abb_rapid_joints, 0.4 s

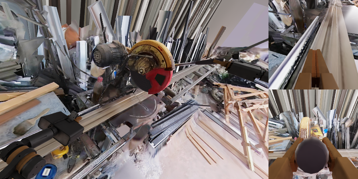R joints 68 -4 148 91 -21 25 -74, 655 -644 560, 90 38 -21, 38 -92 -1, 25. L joints -145 -115 134 -72 5 35 2, 738 -97 129, 60 -68 -42, -76 -65 -1, 0. Base. Head -30 42. Camera 338 -16 677, 64 -51 -58, -38 -86 33
T_ROB_R: MoveAbsJ [68.1,-4.1,147.6,91.5,-20.8,25.5,-74.2], vmax, fine, tool0;
T_ROB_R: g_MoveTo 25.2;
T_ROB_L: MoveAbsJ [-144.6,-114.9,134.2,-72.5,5.3,35.1,2.1], vmax, fine, tool0;
T_ROB_L: g_MoveTo 0.0;
Set_base [0.0,0.0,0.0];
Set_head [-29.9,41.9];

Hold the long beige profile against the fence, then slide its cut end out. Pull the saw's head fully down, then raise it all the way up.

T_ROB_R: MoveAbsJ [71.2,10.7,154.6,77.2,-41.1,36.3,-46.8], vmax, fine, tool0;
T_ROB_R: g_MoveTo 0.0;
T_ROB_L: MoveAbsJ [-145.0,-114.9,134.2,-72.5,5.0,36.6,1.9], vmax, fine, tool0;
